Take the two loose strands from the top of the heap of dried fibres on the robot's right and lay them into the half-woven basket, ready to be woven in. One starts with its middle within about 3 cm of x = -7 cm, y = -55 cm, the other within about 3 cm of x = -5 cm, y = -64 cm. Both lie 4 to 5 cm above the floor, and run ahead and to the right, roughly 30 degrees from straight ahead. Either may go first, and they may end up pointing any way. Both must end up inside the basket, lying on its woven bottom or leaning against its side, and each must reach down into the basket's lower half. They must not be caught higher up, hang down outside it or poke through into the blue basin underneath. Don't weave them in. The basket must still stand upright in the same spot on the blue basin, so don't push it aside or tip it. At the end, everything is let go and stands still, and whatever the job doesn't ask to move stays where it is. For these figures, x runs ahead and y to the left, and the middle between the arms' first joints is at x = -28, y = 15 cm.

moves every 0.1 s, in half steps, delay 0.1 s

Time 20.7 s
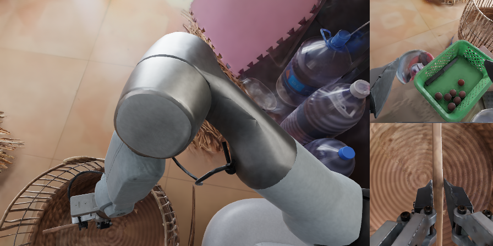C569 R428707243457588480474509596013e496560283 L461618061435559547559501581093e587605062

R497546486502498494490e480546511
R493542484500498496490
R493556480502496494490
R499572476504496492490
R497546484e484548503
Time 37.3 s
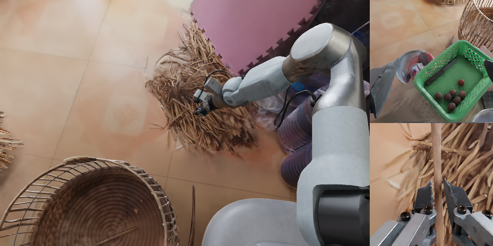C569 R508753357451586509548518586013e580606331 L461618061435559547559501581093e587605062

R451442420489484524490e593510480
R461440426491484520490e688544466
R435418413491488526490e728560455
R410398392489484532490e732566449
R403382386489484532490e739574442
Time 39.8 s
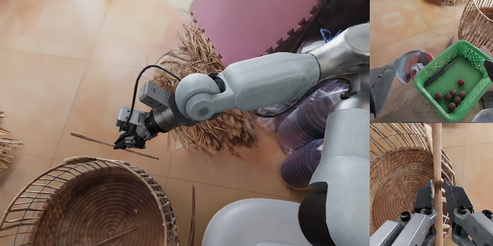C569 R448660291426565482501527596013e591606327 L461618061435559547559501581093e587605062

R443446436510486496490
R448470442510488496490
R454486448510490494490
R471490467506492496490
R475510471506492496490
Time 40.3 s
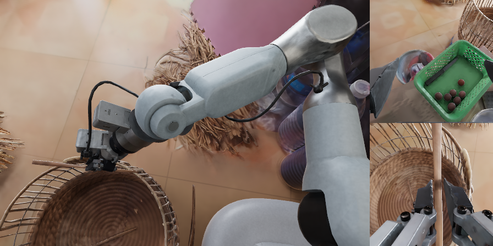C569 R436650275431570480491519598013e568600332 L461618061435559547559501581093e587605062

R471532463506492492490
R470546449508490488490
R481532471504494492490
R487538477504496494490
R485554477504496492490
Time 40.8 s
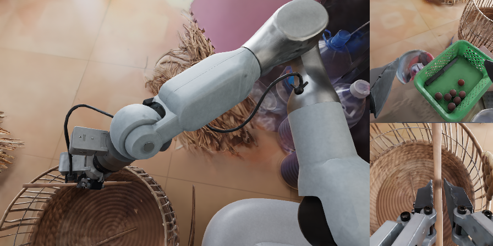C569 R429657266437574479485515598013e553596332 L461618061435559547559501581093e587605062

R487568467504492490490
R491546484504496492490
R495548486504496492490e462480490
R493560482504496492490e455478486
R495572482504496492490
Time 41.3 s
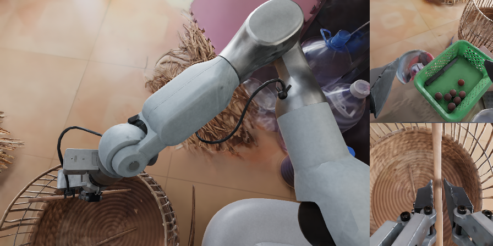C569 R427670260443579479481513597013e542594330 L461618061435559547559501581093e587605062

R494548488502496494490
R498550490502496492490
R494560488504496494490e455488482
R499576482504496492490e445486478
R498550492504498494490
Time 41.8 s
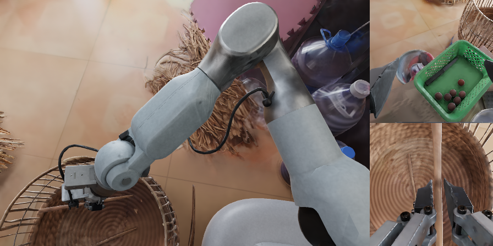C569 R426685255448583479478511597013e531592326 L461618061435559547559501581093e587605062

R496546492504498494490
R496562488502496492490
R499576482502496490490
R496552494504498494490e461496478
R496550490504498494490e459494474
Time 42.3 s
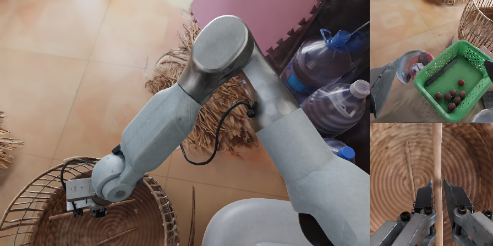C569 R425700251454587479475510596013e520593321 L461618061435559547559501581093e587605062

R494558488504496494490
R497572484502496492490
R498552494502498494490
R496550492502498494490
R495560486504496494490e455514466
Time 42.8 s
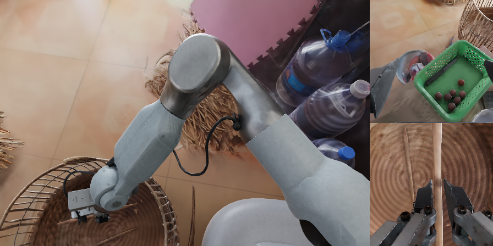C569 R424713248460589480473509596013e510595315 L461618061435559547559501581093e587605062

R499574482504496492490e448518458
R498550492502498494490
R496550494502498494490
R494562488504496494490
R499574482504496492490
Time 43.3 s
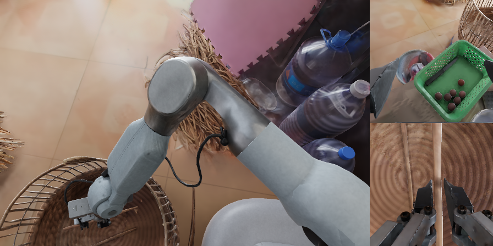C569 R423727244465592481470508595013e501600307 L461618061435559547559501581093e587605062

R498550492502498494490
R496550494504498494490
R494562490504496492490e464526453
R499570482504496492490e460528446
R494550496504498496490
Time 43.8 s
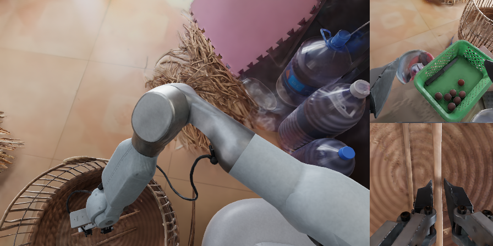C569 R423743239472594482467508594013e492607297 L461618061435559547559501581093e587605062

R496540496502498496490
R496538496
R498538494502498496490e479512463
R500532496e478504461
R494522500504498498490
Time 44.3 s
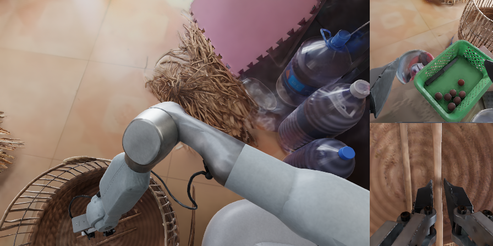C569 R423753236475595483465508593013e487612289 L461618061435559547559501581093e587605062

R494516502
R498516498
R502518498500500498490
R500516496e489502478
R498516498500500498490e487500473
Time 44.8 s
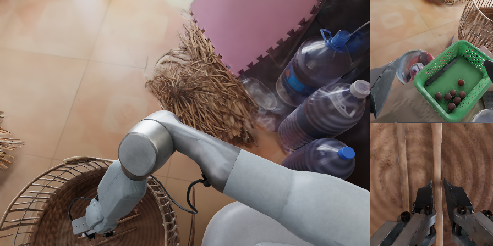C569 R422757236477596484465507593013e485614285 L461618061435559547559501581093e587605062

R498510502
R496502504
hold
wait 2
R500502500500500500521
R500504500500500500521
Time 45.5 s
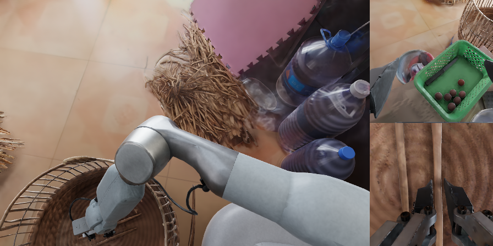C569 R422759236477596484464507593014e484614282 L461618061435559547559501581093e587605062

R500502500500500500517
R502500500500500500507
R500490500
R500480500
R500456504500504502500
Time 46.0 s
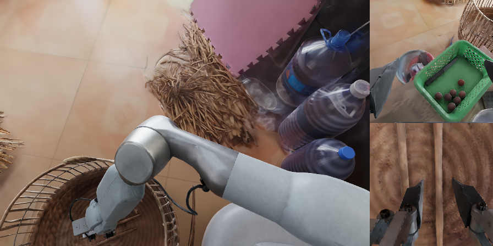C569 R422758235477596484464507593032e484612283 L461618061435559547559501581093e587605062

R504438504498506502500
R506410502494510504500e530448561
R508390502494512506500e541444574
R510382500492514508500
R510382496492512508500
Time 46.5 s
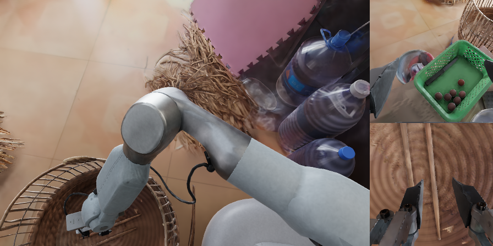C569 R423738239472595484473508596032e490601294 L461618061435559547559501581093e587605062

R512384498494512506500
R510384500494512508500
R508382500494512508500e560464558
R510384502494512508500e564474557
R508382498492512508500
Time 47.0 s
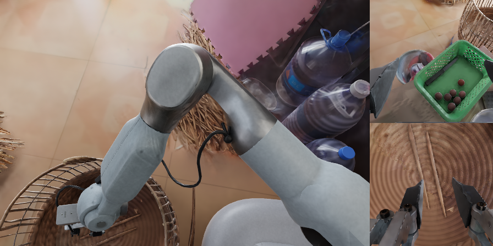C569 R425709241465592484485511598032e503587308 L461618061435559547559501581093e587605062

R508382500492512508500
R506382502494512508500
R508382504494512508500
R504428500496506506500e537496524
R500476498e514512513
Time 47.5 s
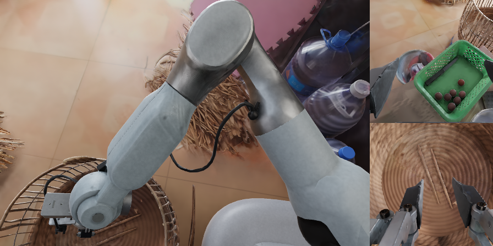C569 R427681242457589483495517598032e516579316 L461618061435559547559501581093e587605062

R506502496
hold
hold
hold
hold
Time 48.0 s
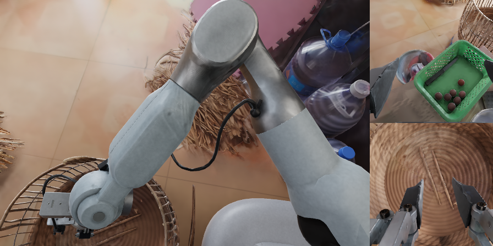C569 R427680241457589482495517598032e518580317 L461618061435559547559501581093e587605062

hold
hold
hold
hold
hold
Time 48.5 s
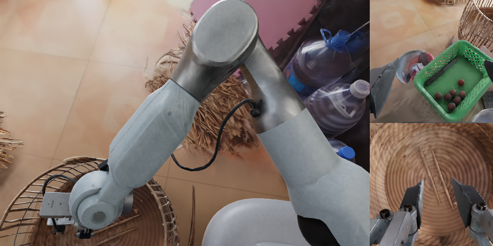C569 R427680241457589482495517598032e518580317 L461618061435559547559501581093e587605062

hold
hold
hold
hold
hold
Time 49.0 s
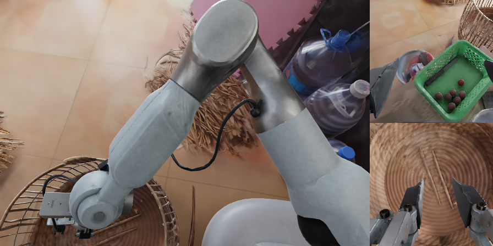C569 R427680241457589482495517598032e518580317 L461618061435559547559501581093e587605062

done
